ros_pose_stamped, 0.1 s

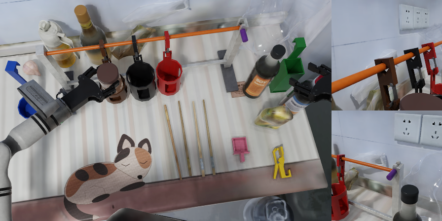R 502 -257 247, 57 68 -45, 77 -64 0, 58. L 438 237 150, 83 -51 -23, -53 -85 -3, 59. Camera 137 6 892, 31 7 -95, 21 -98 0
right_pose: {position: {x: 0.5016, y: -0.2568, z: 0.2468}, orientation: {x: -0.772, y: -0.362, z: -0.475, w: 0.220}}
right_gripper: {position: 0.0579}
left_pose: {position: {x: 0.4378, y: 0.2370, z: 0.1504}, orientation: {x: 0.751, y: -0.226, z: 0.599, w: 0.161}}
left_gripper: {position: 0.0591}

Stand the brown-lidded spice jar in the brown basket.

right_pose: {position: {x: 0.5016, y: -0.2566, z: 0.2469}, orientation: {x: -0.771, y: -0.362, z: -0.475, w: 0.219}}
left_pose: {position: {x: 0.4380, y: 0.2359, z: 0.1439}, orientation: {x: 0.752, y: -0.225, z: 0.597, w: 0.167}}
left_gripper: {position: 0.0183}
